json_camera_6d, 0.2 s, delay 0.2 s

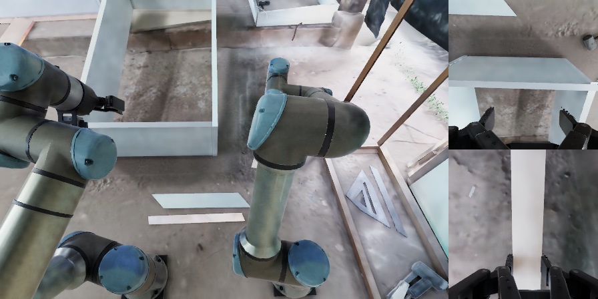R 205 -127 1129, 2 56 83, -96 -22 17, 41. L -338 -109 686, -1 6 100, -100 3 -1, 88. Camera 936, 0 -56 -83
{"right": {"position": [0.205, -0.127, 1.129], "rotation": [-0.279, 0.797, -0.536, -0.960, -0.223, 0.169], "gripper": 0.041}, "left": {"position": [-0.338, -0.109, 0.686], "rotation": [0.028, 0.998, -0.061, -1.000, 0.027, -0.011], "gripper": 0.088}}

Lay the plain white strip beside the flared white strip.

{"right": {"position": [0.144, -0.046, 1.070], "rotation": [-0.620, 0.651, -0.439, -0.785, -0.510, 0.352], "gripper": 0.000}, "left": {"position": [-0.338, -0.109, 0.686], "rotation": [0.028, 0.998, -0.061, -1.000, 0.027, -0.011], "gripper": 0.088}}
